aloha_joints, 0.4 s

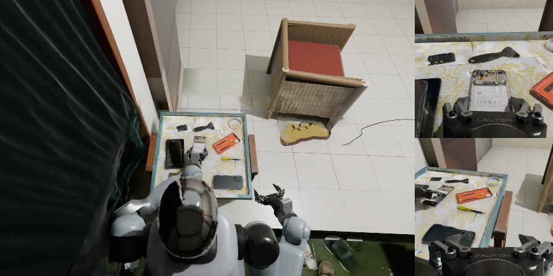R joints -108 81 73 136 13 -34 -47, 295 -315 169, 78 23 -58, 27 -96 -2, 101. L joints 37 -72 26 -88 -54 18 -51, 585 21 10, 82 -5 -57, -7 -100 0, 74. Camera -92 -42 1332, 49 1 -87, 2 -100 0
[0.639, -1.257, 0.458, -1.528, -0.939, 0.322, -0.892, 0.74, -1.878, 1.422, 1.270, 2.378, 0.220, -0.598, -0.823, 1.00]

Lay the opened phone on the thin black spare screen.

[0.632, -1.245, 0.435, -1.604, -0.967, 0.385, -0.936, 0.33, -1.878, 1.422, 1.270, 2.378, 0.220, -0.598, -0.823, 1.00]
